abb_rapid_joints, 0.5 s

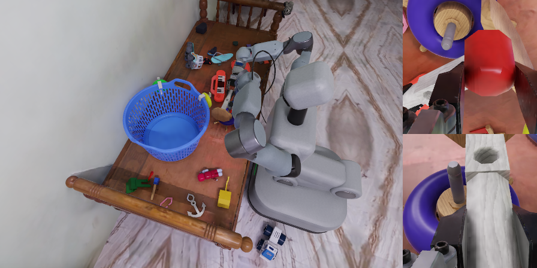R joints -57 -12 5 100 70 14 -72, 346 -269 146, 6 86 -50, 100 -8 -1, 27. L joints 101 75 -106 -113 -16 -33 57, 300 -108 242, 19 -22 -96, 60 80 -6, 30. Camera 241 638 1180, 16 -49 -86, -95 -31 0
T_ROB_R: MoveAbsJ [-57.3,-12.2,5.0,99.8,69.7,13.8,-71.6], vmax, fine, tool0;
T_ROB_R: g_MoveTo 26.9;
T_ROB_L: MoveAbsJ [100.7,74.6,-105.7,-112.9,-16.4,-32.6,57.4], vmax, fine, tool0;
T_ROB_L: g_MoveTo 29.8;

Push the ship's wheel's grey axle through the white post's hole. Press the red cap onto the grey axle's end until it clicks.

T_ROB_R: MoveAbsJ [-57.4,-12.3,5.2,99.7,69.8,13.9,-71.7], vmax, fine, tool0;
T_ROB_R: g_MoveTo 0.6;
T_ROB_L: MoveAbsJ [108.0,75.8,-110.7,-112.1,-0.7,-37.0,50.8], vmax, fine, tool0;
T_ROB_L: g_MoveTo 0.0;
